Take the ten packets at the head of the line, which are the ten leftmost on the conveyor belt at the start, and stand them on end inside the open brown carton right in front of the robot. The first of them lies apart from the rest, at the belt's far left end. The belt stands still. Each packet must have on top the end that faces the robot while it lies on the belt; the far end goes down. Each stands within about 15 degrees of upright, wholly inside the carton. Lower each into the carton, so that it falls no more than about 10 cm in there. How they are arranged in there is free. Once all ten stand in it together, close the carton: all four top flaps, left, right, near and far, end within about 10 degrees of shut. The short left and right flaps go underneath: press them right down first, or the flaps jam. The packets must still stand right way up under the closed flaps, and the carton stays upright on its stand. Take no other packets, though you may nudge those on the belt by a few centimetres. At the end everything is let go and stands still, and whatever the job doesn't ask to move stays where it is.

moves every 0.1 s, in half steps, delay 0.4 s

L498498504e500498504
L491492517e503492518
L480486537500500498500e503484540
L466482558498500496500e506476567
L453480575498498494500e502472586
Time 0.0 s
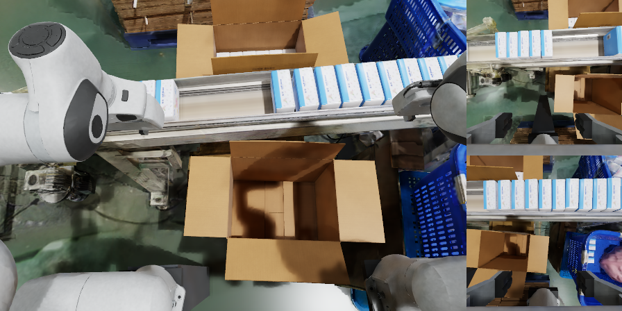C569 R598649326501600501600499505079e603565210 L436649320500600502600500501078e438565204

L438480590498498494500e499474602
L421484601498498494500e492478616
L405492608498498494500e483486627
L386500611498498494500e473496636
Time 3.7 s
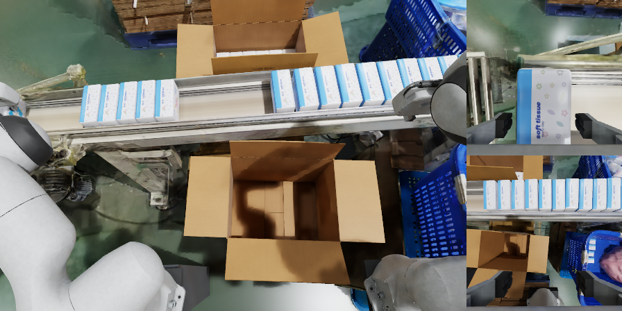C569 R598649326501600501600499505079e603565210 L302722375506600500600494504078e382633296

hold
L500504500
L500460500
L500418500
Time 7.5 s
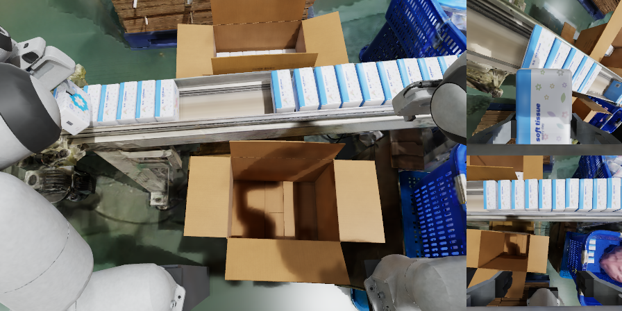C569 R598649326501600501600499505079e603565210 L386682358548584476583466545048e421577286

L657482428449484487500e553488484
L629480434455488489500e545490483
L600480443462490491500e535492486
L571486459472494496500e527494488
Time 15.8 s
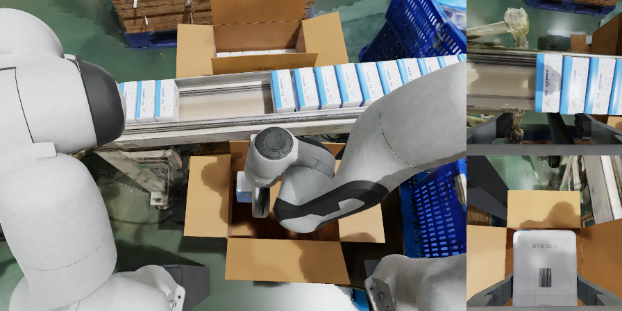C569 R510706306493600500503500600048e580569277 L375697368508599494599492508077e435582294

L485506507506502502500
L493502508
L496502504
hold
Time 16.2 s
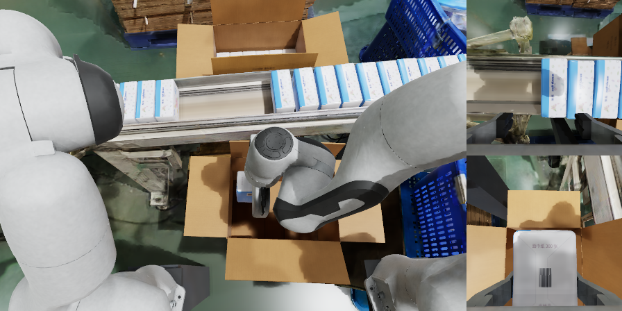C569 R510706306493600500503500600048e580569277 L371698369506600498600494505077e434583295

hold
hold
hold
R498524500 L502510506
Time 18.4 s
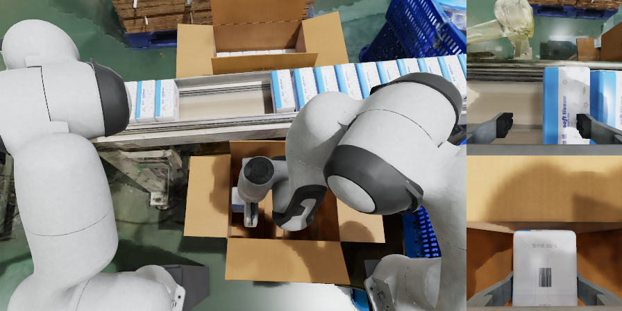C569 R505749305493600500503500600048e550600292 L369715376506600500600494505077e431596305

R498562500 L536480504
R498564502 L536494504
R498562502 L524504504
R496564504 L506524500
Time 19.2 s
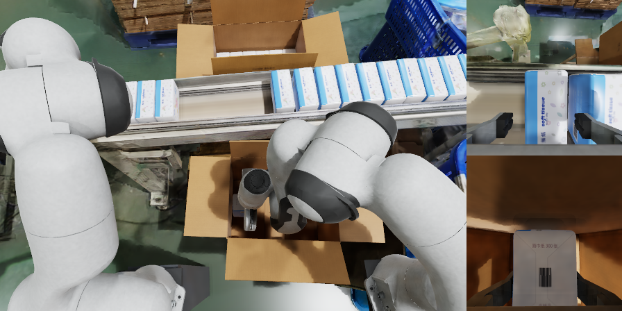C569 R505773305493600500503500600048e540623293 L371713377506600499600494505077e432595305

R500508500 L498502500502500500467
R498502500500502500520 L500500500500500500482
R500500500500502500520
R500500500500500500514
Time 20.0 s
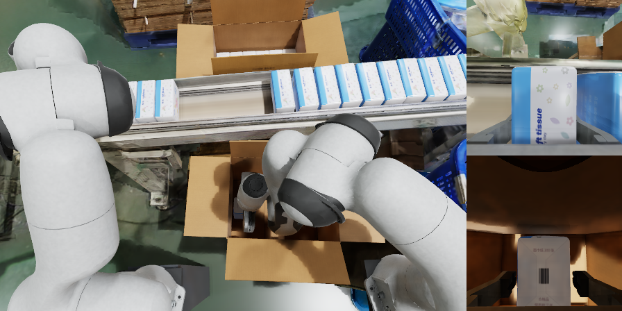C569 R504783306493600501503500600069e538632293 L371721377506600500600494505047e432598307

R512376497 L515378485496496498500
R512412497 L529424480492494497500
R508434497 L536448478490492497500
R504446494 L540462475486490495500
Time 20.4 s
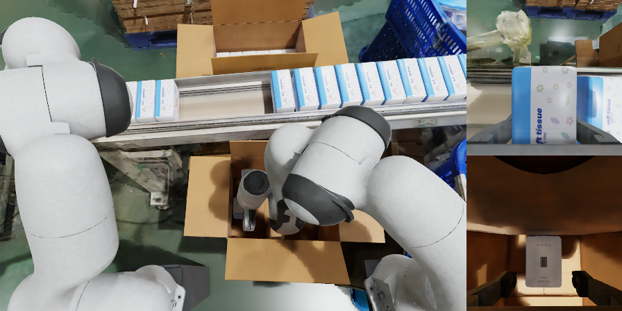C569 R504771306492600501503499600068e540622292 L371708378506600500600494505048e433593303

R503442490 L544462473484490495500
R503438488500504502511 L546468471482488493500
R503440486500510504511 L548478469484486493500
R503444480500512504508 L554490468484486493500
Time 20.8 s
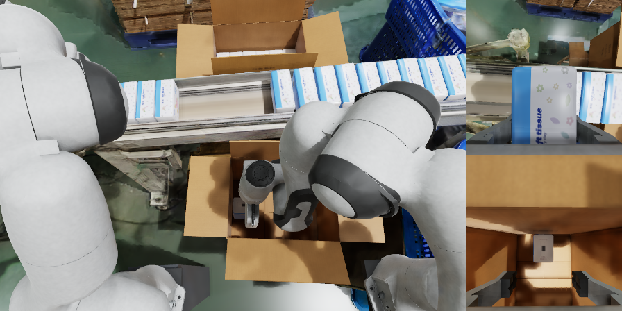C569 R505753306492600501503499600068e547603291 L377693374508600495599492511048e436583295

R501444478502512504500 L554494468482488493500
R499442478502512504500 L554500470482488493500
R499444478502510504500 L552500471484486493500
R497444484502510504500 L554502470484486493500
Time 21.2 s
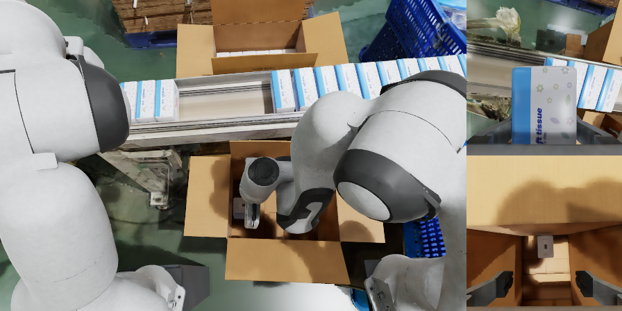C569 R505739303490600501509499600077e553591287 L388687368516597484597488522048e439578290

R495444488502512504500 L556500468484486493506
R488442493502512504500 L554502470484486493500
R486442497502510504500 L554502470485486491500
R484444507502510504500 L554502470485486491500
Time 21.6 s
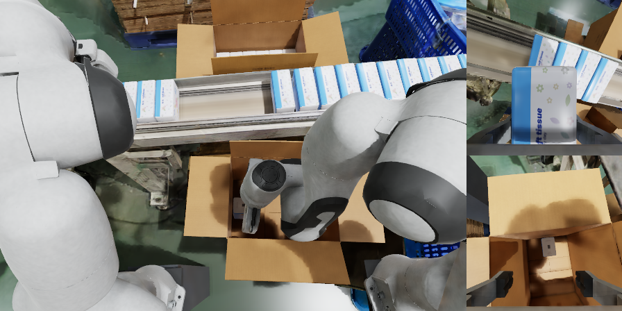C569 R505727299487599504517498598077e558582281 L400688362523594473593486533049e441577288

R481446509500512504500 L554502472485486491500
R477450512500512504500 L558502472484486493500
R475450516502510504500 L558502472482486493500
R470454522502510504500 L556502472485488491500
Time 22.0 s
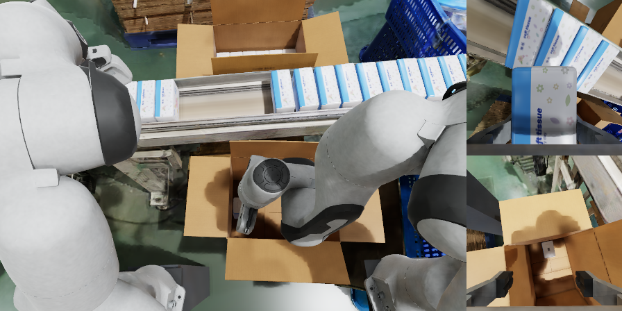C569 R502717298484598506524498597077e564575276 L410688356530589466589486542049e443575287

R470454524502510504500 L554500472485486491500
R470456526502510504500 L554502470484486493500
R470456526502512504500 L556500470485486491500
R468456524500512502500 L558502472485486491500
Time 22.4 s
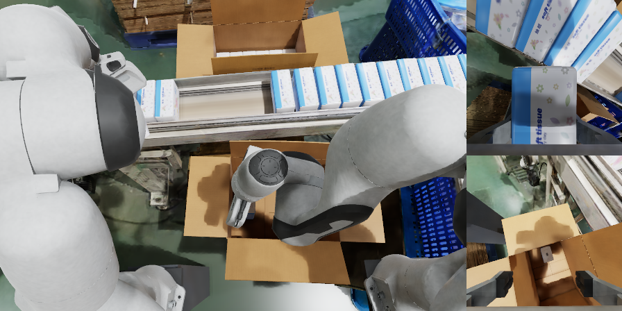C569 R497706301480598509533498594077e571570273 L421689350539583459584487553049e445575285

R470454526500510502500 L554502472485486491500
R470454526502510504500 L556502472484486493500
R470456526502510504500 L558502472484486493500
R470456524502512504500 L556502470485486491500
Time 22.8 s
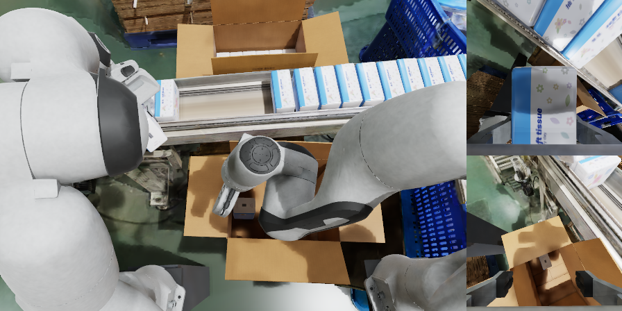C569 R490696307478597512542498591077e574568270 L434690344549574453577489563049e446574284

R470454524500512504500 L556502472483486491500
R483472515500506502500 L531500484490492495500
R485480513500504500500 L529500486492494495500
R483478515502506502500 L531500484490490495500
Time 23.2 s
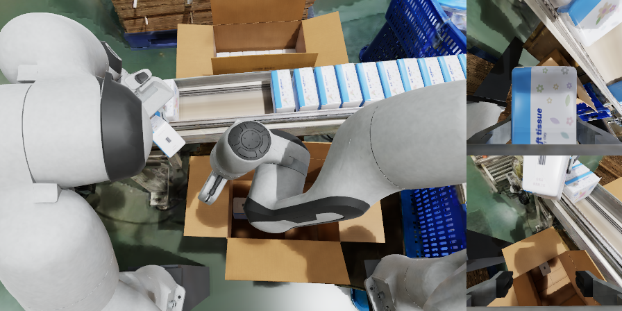C569 R483686313475596515549499587077e575567268 L446691338558565450569493572049e447574283

R479472519502508502500 L537500480490490495500
R489484509 L521500491496496498500
R493488508 L515498493496496498500
R493486510500502502500 L515500491494494498500
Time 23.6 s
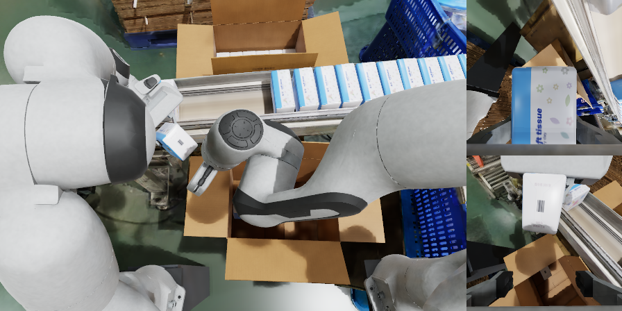C569 R480681315474595517553499585077e576566267 L452691334563559449565496576049e448573283

R491484511500504502500 L519500489494494498500
R493488508 L516500493
R492490505500502500500 L515498493496496498500
R492488505500504500500 L515500493496496498500
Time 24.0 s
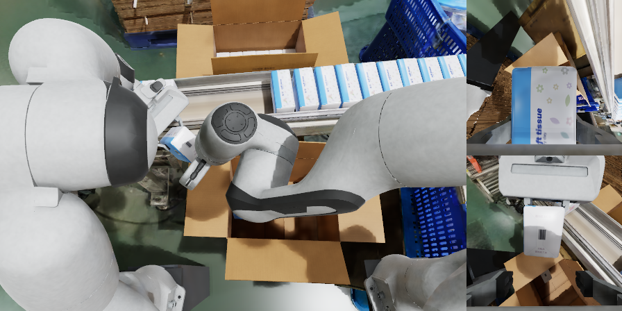C569 R478678317474595518555500583077e576566267 L456691332566556449562498578049e449573283

R492488505 L515500491496496496500
R494492504 L510500495
R498494504 L506498498
hold
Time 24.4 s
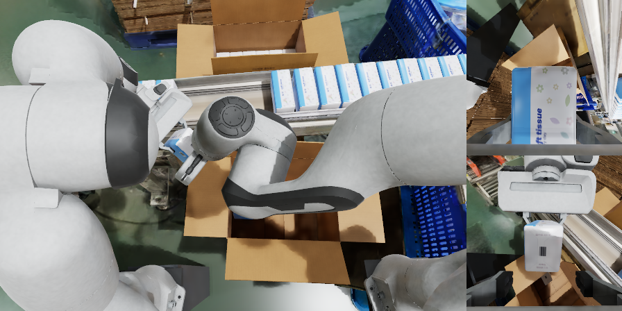C569 R476675319473594519557500582077e576566267 L459692330568553449560500580049e449573282

hold
hold
hold
R494512506
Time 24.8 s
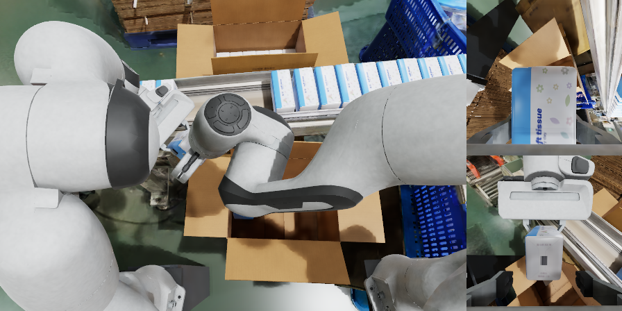C569 R475674320473594519558500582077e576566267 L461692330569552450559500581049e449573282

R487526509
R481538513
R479536515
R481532513
R481530513
R487520509502502502468
R494508506502502502468
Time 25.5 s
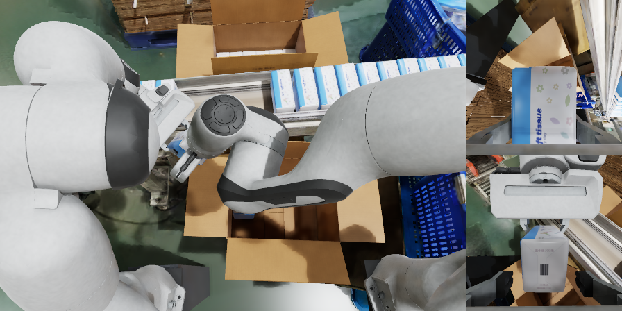C569 R473679321474595519558500582077e573569271 L461692330569552450559500581049e449573282

R500500500502500500481
hold
R500502500
hold
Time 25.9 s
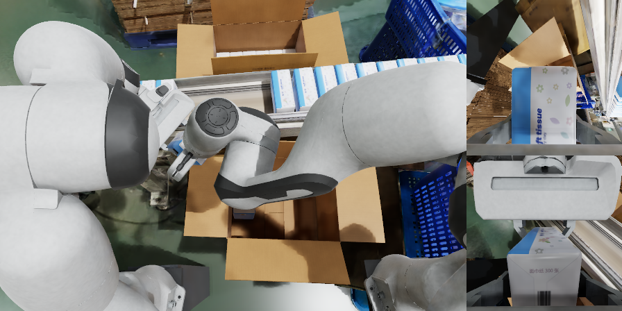C569 R470684323473594519558500581055e569572274 L461692330569552450559500581049e449573282

L498500500500500500530
L498500500500500500530
L498500500500500500520
hold
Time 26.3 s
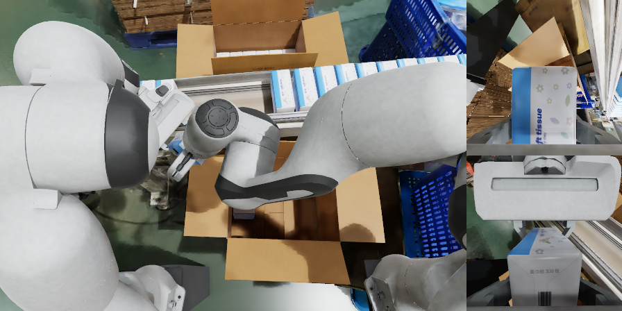C569 R470684323473594520558500581047e569572274 L461692330569552450559500581049e449573282

L481488513
L464474524
R515512485496494494500 L450470533500502502500
R532526472495486490500 L450480531
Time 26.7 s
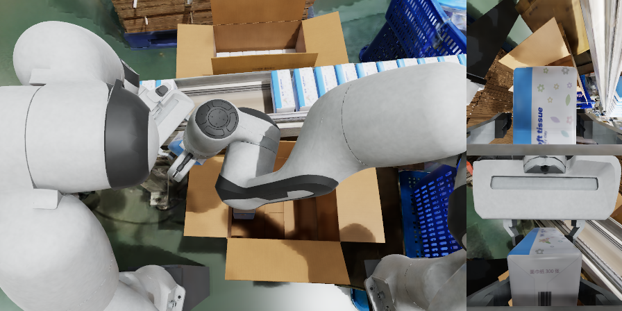C569 R470684323473594520558499581047e569572274 L461691330569552450559500581078e449573282

R543530463493484485500 L452496531510510505500
R544524467495486488500 L450502531518516507500
R546522469495486486500 L446504528521518511500
R550524473495484486500 L446506526521518511500
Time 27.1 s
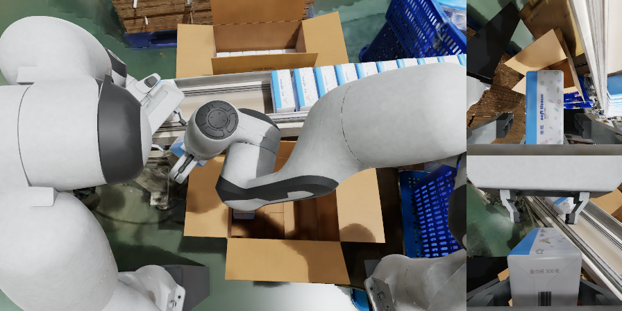C569 R472686321476595518556499583047e569572274 L454687334569552450559500581077e447573283

R553522480495484486500 L444510526521518509500
R553520482495484488500 L446510526521518509500
R555518482495484486500 L446510526521518509500
R557518484495486486500 L446510526521518511500
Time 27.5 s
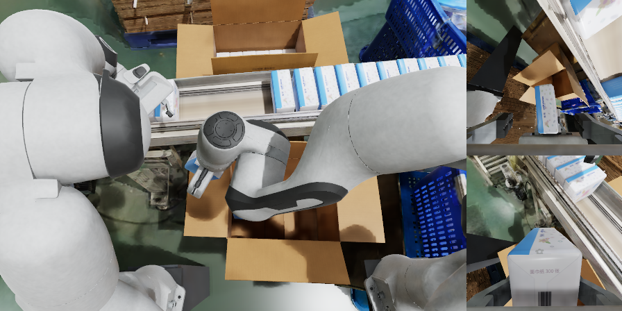C569 R481692315484598512546497589048e571570273 L443687341560563450568494573077e446574285

R555518488495486486500 L446510526521516511500
R555518488495484488500 L446510528521516509500
R557518488493484485500 L446510526519518509500
R557516488495484486500 L446510528519518509500
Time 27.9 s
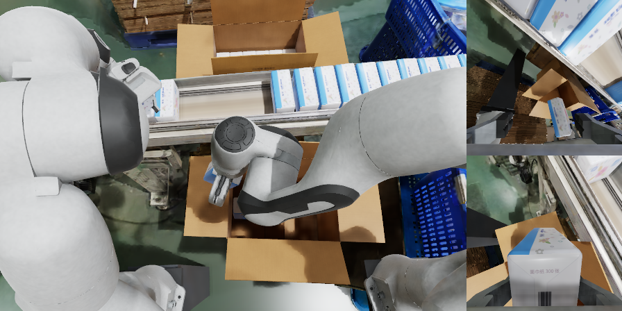C569 R494697311494600507533495594048e574569273 L431689347547576454579488561077e445575285

R557516488495486486500 L446512528521518511500
R557518488495486486500 L446512528521518509500
R559518490495484486500 L446512526521518509500
R557516492495484486500 L446514526521516509500
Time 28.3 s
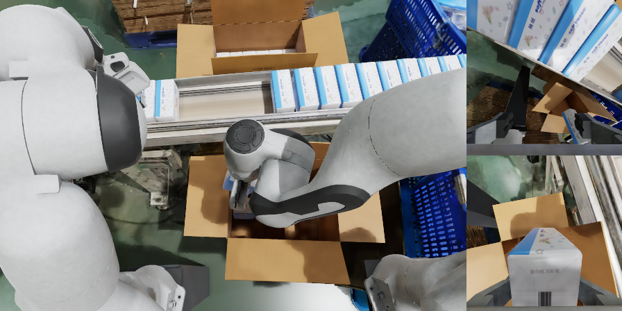C569 R504701309503600503523496597048e576568273 L421690352537584460586486550077e445575286

R557518490497484486500 L446514526521516511500
R557518490497484486507 L448514527521518511500
R534510494499490492500 L446514526521518511500
R512500499 L446516526521518509500
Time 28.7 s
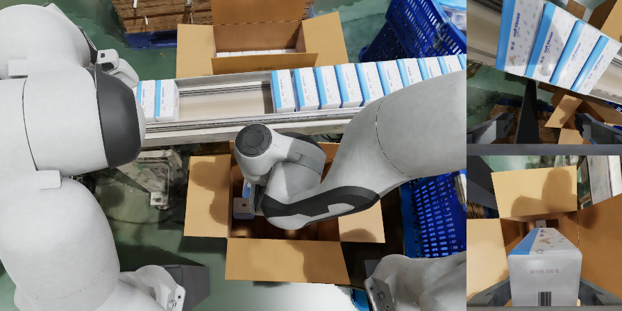C569 R515705306513599500512499599048e577567272 L410692358526592470592485536077e444576287

R498496502 L469512516512510505500
L475512514510508505500
L475510518512510505500
L465510520516510507500
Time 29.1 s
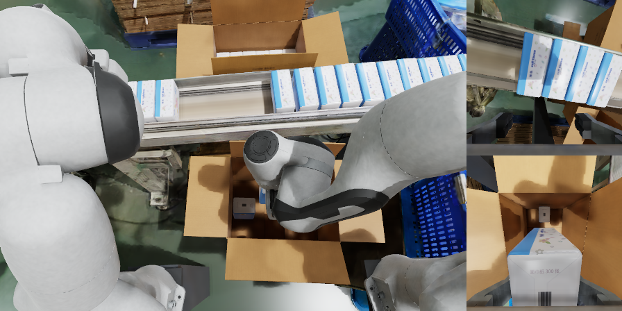C569 R524708305520598499503500600048e578567272 L397694364514598484598489519077e443577288

L481508509508506503500
L487506509506504502500
L487506511506506500500
L481508511508506503500
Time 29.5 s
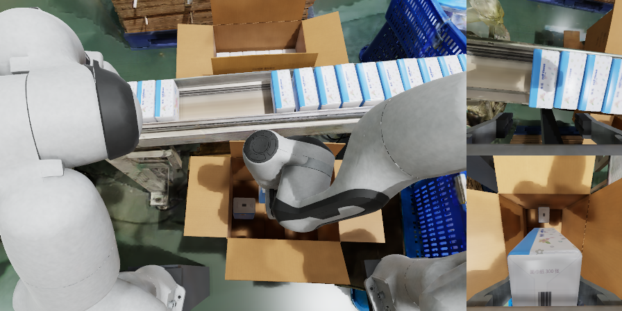C569 R524708305521598500503500600048e578567272 L392696367510599490599492513077e442578290

L485508509508504503500
L489506509506504502500
L487506507506504502500
L484506507506504502500
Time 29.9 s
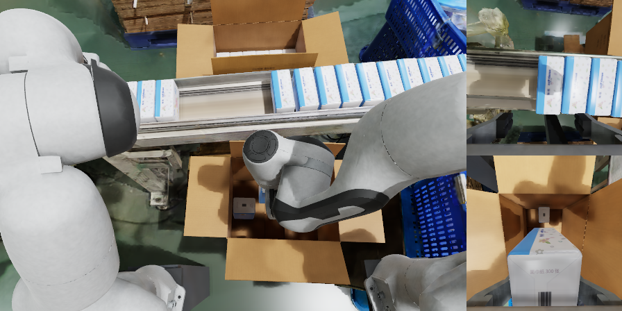C569 R524708305521598500503500600048e578567272 L389697369507600495599493508077e441579291

L491506507
L498506504
hold
hold
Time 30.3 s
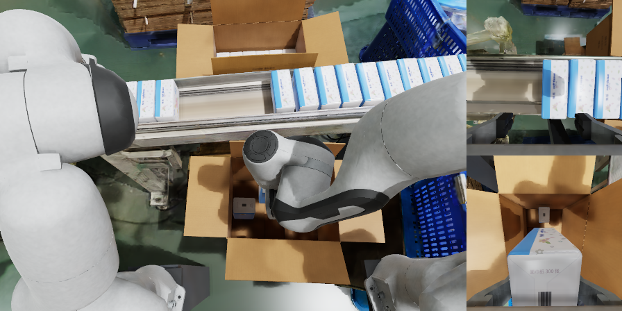C569 R524708305521598499503500600048e578567272 L386697370505600498600495505077e440579291

hold
hold
hold
hold
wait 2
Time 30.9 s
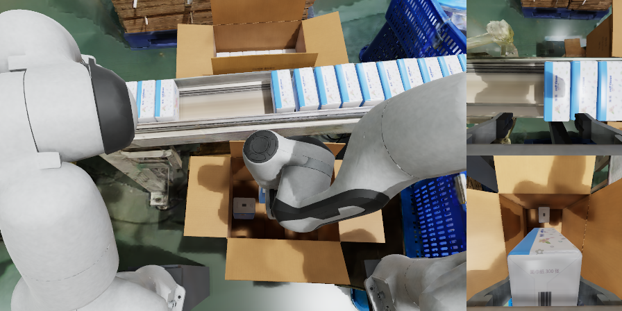C569 R524708305521598500503500600048e578567272 L385698371505600499600495504077e440580292

R500524500 L502510504
R498548500 L501520508
R496568500 L501528512
R494568504 L499526512
R496560504 L501524512
R496560502 L501524512
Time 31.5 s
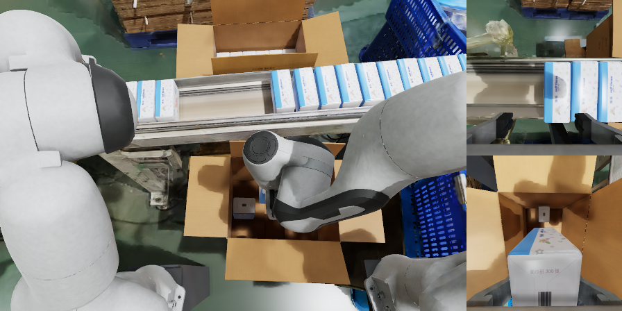C569 R524710305521598500503500600048e577568274 L386699371505600500600495504077e440580293

R498564502 L501526512
R498564504 L499524512
R498562504 L499522512
R496562502 L501524512
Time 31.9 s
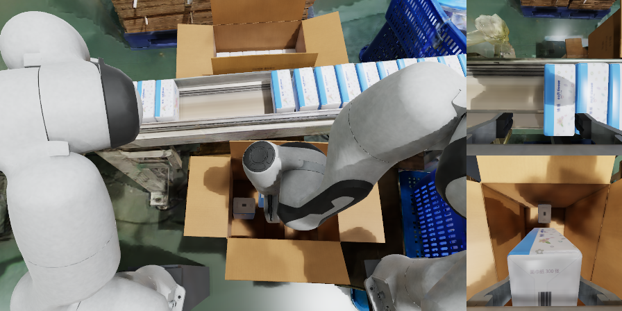C569 R524725304521598499503500600048e570577284 L386705374505600500600495504077e440585297

R498564502 L504530506
R498564502 L502534502
R498564504 L490520499
R498562504 L478510501
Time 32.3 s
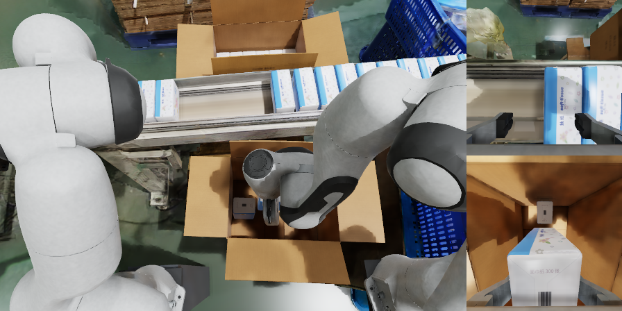C569 R524735304521598499503500600048e564585290 L386710376505600500600495504077e440588300

R498564502 L466506498
R500564502 L464508496
R500562502 L476498496
R500562504 L492486497
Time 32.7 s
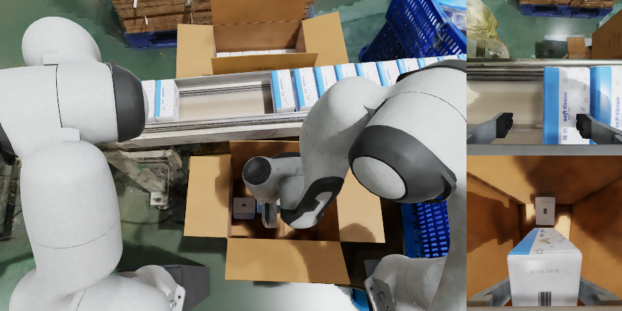C569 R524748304521598499503500600048e557595294 L385714377505600500600495504077e439591302

R498562504 L518482503
R498564504 L536480504
R496564502 L536494504
R496564502 L524504502
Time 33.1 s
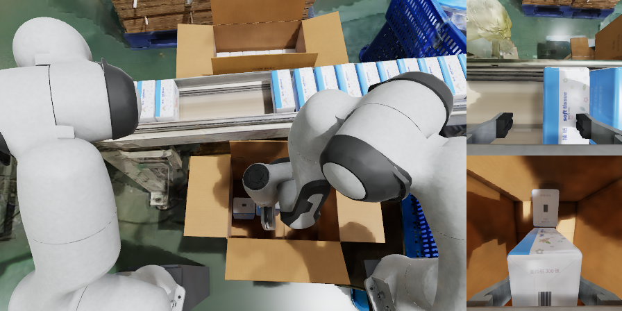C569 R524760304521598499503500600048e551606297 L380714376505600500600495504077e436592303

R490562503 L506522498
R488562503 L504536500
R490550503 L502538500
R496540502 L500530502
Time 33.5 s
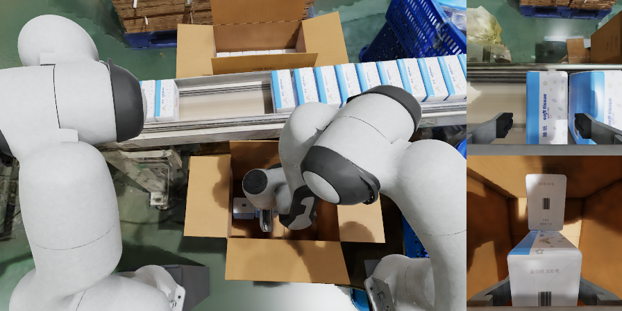C569 R523774304521598499503500600048e546619298 L386712378505600500600495504077e439591302

R500520504 L500510502502502498467
R500508504 L500502502500502498467
R500502502500502500520 L500498500500500500482
R500502500500502500520
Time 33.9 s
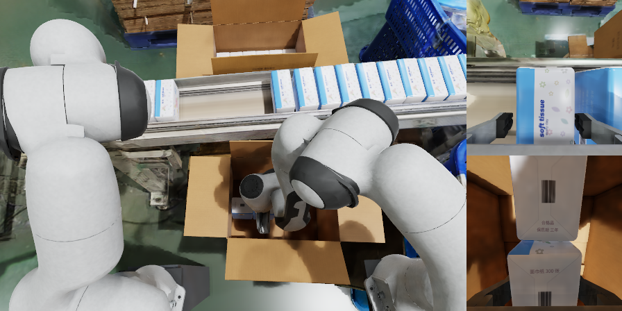C569 R521784304521598499503500600048e544628298 L387719377505600499600495504077e439594304

R500500500500500500514 L500500500
hold
R498452500 L498468500
R494404502 L496436500
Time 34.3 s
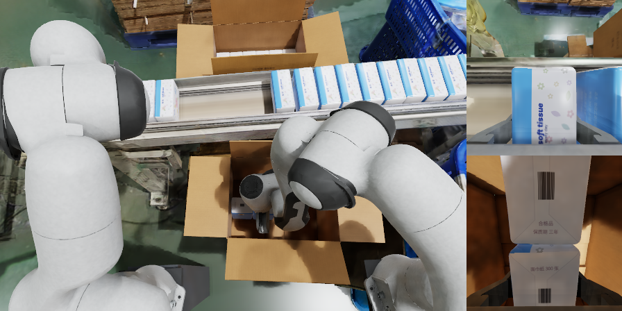C569 R521784305521598499504500600069e543629298 L386720378506600500600494503047e438595305

R498370500 L498414498
R506376496 L498418494
R510390495 L505430490496498500500
R508388497 L515430487494496498500
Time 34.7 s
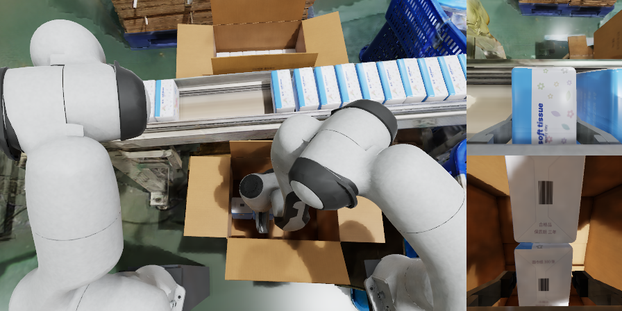C569 R520779305520598500503500600068e544625298 L386717378505600500600495503047e439593303

R504400498500504504511 L523440482494494498500
R504418496502510506511 L525456480492494497500
R504434496501510508508 L528468478492494497500
R502454496500506506500 L519478487494496498500
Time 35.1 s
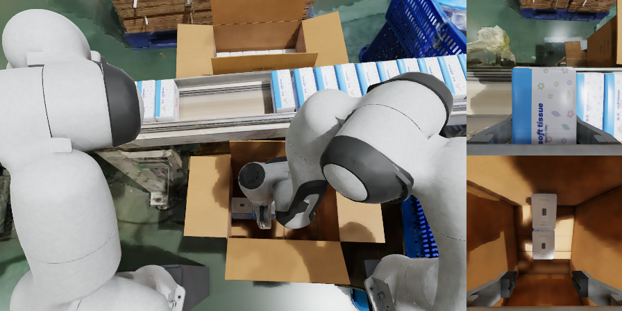C569 R521751305520598500503499600068e554600295 L387698377506600499600494505047e440584296

R502454496502506506500 L523474482490492495500
R502452498502510506500 L534474472484486493500
R496438500503512508500 L550472467482484493500
R494436500501512508500 L550476467482484493500
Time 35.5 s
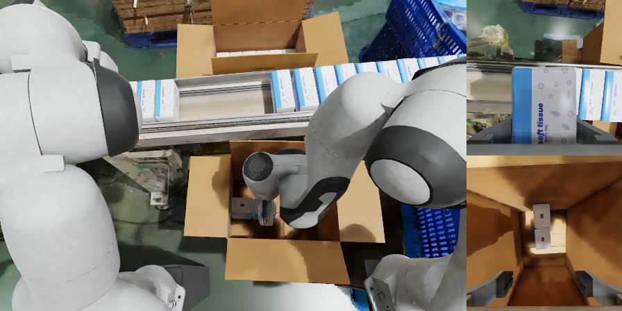C569 R521738305516599500509498600077e562587291 L392691374508600495599493509048e442579290

R490444501501510508500 L549494463482486493500
R484444505501510508500 L548498467483486491500
R478444507503510508500 L552500465483484491500
R474446504501510508500 L552500465483484491500
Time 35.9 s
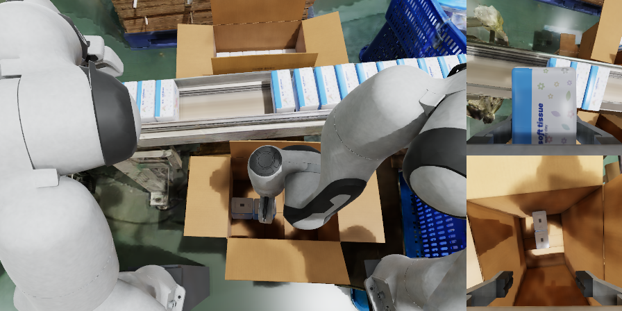C569 R520725305510600501517497598077e569578285 L401686368514598484597489521048e443575286

R469452508501510508500 L552502467484484493500
R469454510501510508500 L552504467485484491500
R463456512503510508500 L552504467485484491500
R461456511502510506500 L552502467483484491500
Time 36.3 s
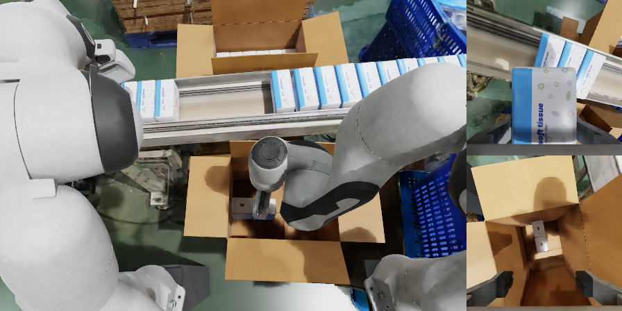C569 R516715307504600503524496597077e574572280 L410687362521594475594487532048e444574284

R459458511502510506500 L554502468483484491500
R459460513501510508500 L554502468483484491500
R459460513503512508500 L550504467485484491500
R459460513503512508500 L552502467485484491500
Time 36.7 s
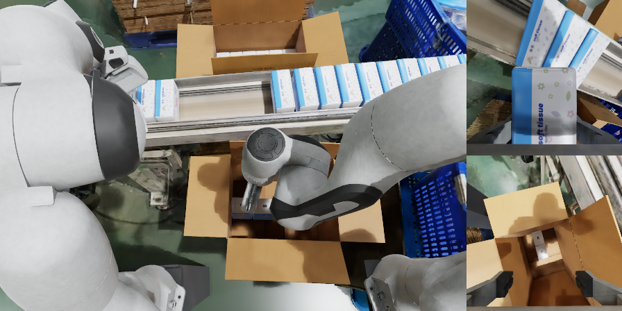C569 R508706309497600505532496595077e577569275 L420688355530589467589487544048e446572282

R457458513503510508500 L554502468485484491500
R457460511501510508500 L554502468483484491500
R459460511502510506500 L554502468483484491500
R459460511502510506500 L552502469485484491500
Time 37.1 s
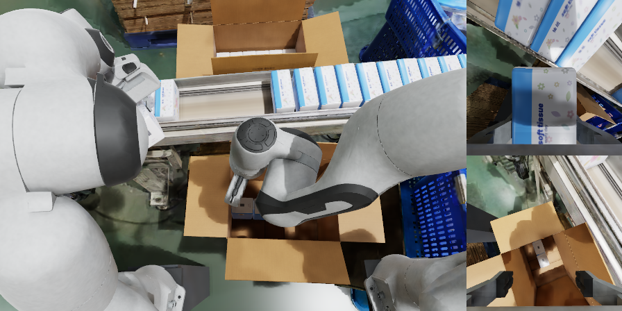C569 R500697312491599508539496592077e578567272 L431689348539583460582488556048e447572281

R459458511503512508500 L552502469485484491500
R459458513503512508500 L554502468485484491500
R463464512502510506500 L550502471485486491500
R467470510502508504500 L542502477488488493500
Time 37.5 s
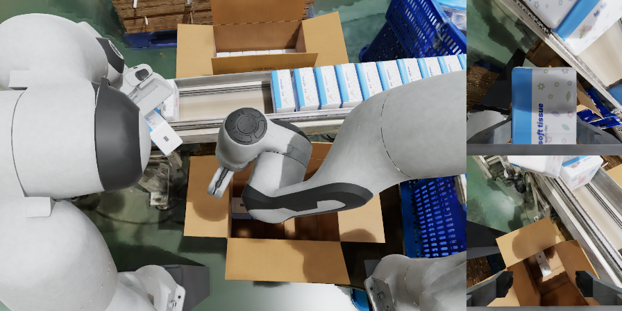C569 R489688315485598511547497588077e578566270 L443690340550574454573492568048e448571280

R475476508502506504500 L531500482490490493500
R486488505 L519498489494494496500
R490490505500504502500 L517498491496494496500
R488490505 L516498493496494498500
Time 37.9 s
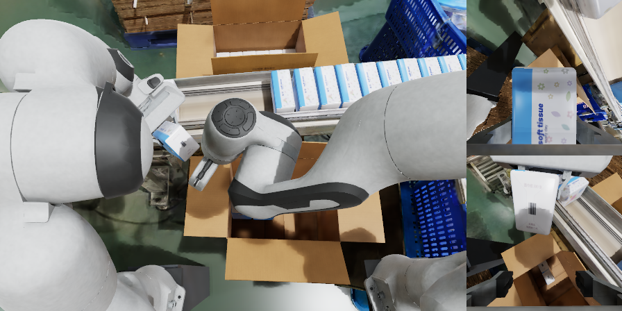C569 R482681317481597514553498585077e577566268 L452691335558566452566496575048e448571279

R486488505500504502500 L519500489494494498500
R488492503 L517500491494496498500
R490492503502502502500 L515498493496496496500
R490492505 L515498493496496496500
